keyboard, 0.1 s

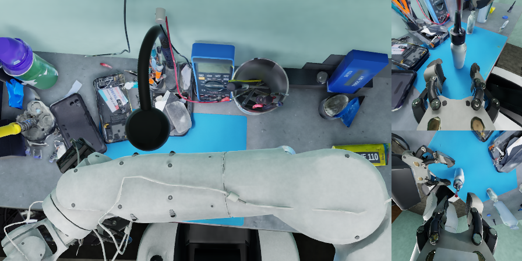R -172 742 -36, 0 100 -1, 68 0 73, 41. L -206 847 -41, 80 29 53, 56 0 -83, 62. Camera 890, -6 99 11, 100 6 0

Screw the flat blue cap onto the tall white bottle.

R> d10 r6 s4 q3 x1 L> a6 r1 w1 k2 e1 j2
